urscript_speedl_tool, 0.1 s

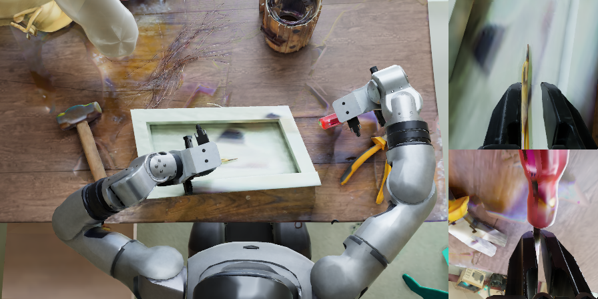R 275 804 195, 18 98 3, -35 3 94, 5. L -75 761 64, 55 83 12, 23 -1 -97, 15. Camera 858, -6 99 12, 100 6 0

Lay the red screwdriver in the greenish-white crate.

speedl(in_tool([0.003, 0.001, 0.000, 0.00, 0.00, 0.00]), a=5) # right
rq_move(255) # right
speedl(in_tool([0.003, -0.001, -0.003, 0.00, 0.00, 0.00]), a=5) # left
rq_move(209) # left
